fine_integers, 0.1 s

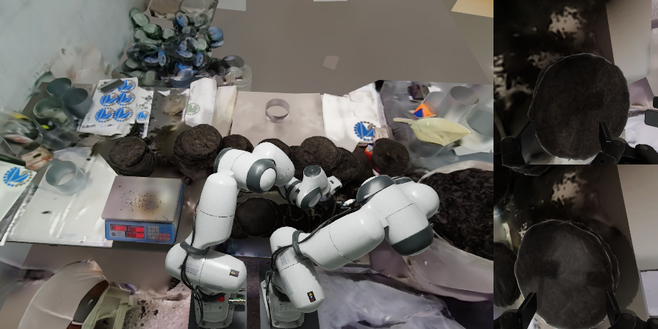R 290 -552 135, 14 44 -89, -27 -85 -46, 79. L 337 -407 141, -12 -44 -89, -29 -84 45, 76. Camera -189 16 1408, 53 -1 -85, -1 -100 0
28962,-55234,13515,-26370,4072,-1021,7933,33707,-40739,14056,26351,-4345,-686,7636

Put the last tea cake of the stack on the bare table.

28860,-55215,12273,-26424,4049,-1125,7913,33844,-40853,12609,26359,-4245,-752,7652
